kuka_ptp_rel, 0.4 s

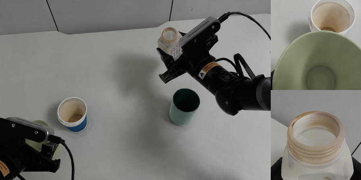R joints 24 98 -33 1 -44 -20, 400 -125 190, 87 39 -29, 46 -84 28, 58. L joints -25 51 -9 2 7 -4, 204 209 147, 64 -28 -72, -40 -92 0, 68. Camera -3 18 704, 48 -6 -88, -13 -99 0

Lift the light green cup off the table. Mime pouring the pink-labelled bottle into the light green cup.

R: PTP_REL {A1 -5.07, A2 4.31, A3 -5.40, A4 0.41, A5 6.20, A6 8.59}
R: GRIP(52.1)
L: PTP_REL {A1 6.03, A2 11.99, A3 2.23, A4 2.26, A5 -14.38, A6 -1.59}
L: GRIP(63.2)
